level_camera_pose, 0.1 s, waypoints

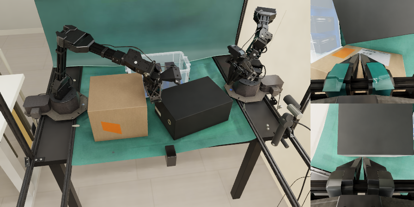R 340 725 936, -51 82 -25, -43 0 90, 0. L -5 740 872, 9 91 40, 19 38 -90, 0. Camera 909, 0 68 74, 100 0 0
R585681484449582475457500590000 L499685468509591540519538410000

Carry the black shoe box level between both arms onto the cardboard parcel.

R586683484448582476457499590000 L501683467511590542521540411000
